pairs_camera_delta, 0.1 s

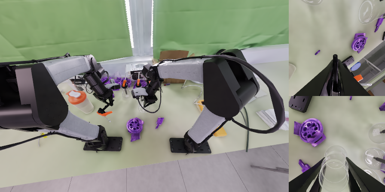R -4 43 548, -39 69 60, -34 -72 60, 48. L -198 44 513, 28 75 60, 80 17 -58, 12. Camera 544, -2 -61 -79

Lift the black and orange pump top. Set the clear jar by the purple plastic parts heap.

R: position x=-27 y=-4 z=-2 rotation rx=+0.9 ry=-2.6 rz=-1.7 grip=-5 | L: position x=-8 y=+4 z=-7 rotation rx=-4.2 ry=-3.2 rz=-6.8 grip=-6
